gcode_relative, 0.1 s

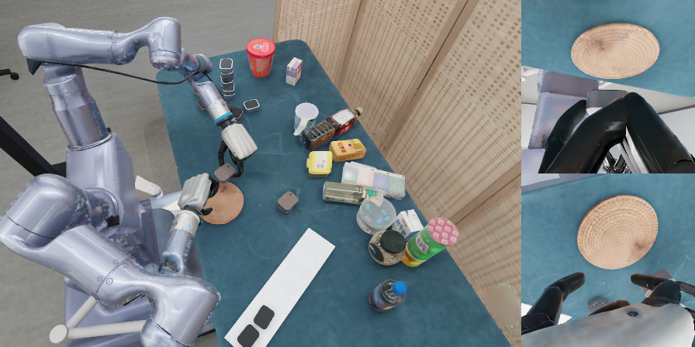R 243 -69 120, 34 14 -93, 15 97 20, 52, tips 8 90 125, -2 133 145, -13 80 91, -31 83 85, -46 81 73. L 323 14 110, -61 -31 -73, 44 -90 1, 46, tips 13 92 121, 31 131 139, 33 73 86, 42 80 64, 58 79 56. Camera 252 -503 907, 17 50 -85, 95 -32 0

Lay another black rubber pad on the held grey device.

T1 G91 G1 X-0.5 Y-10.2 Z-0.8 A1.6 B1.0 C-3.5 S59.4
T2 G91 G1 X2.7 Y0.1 Z-0.7 A0.0 B0.3 C3.1 S25.6
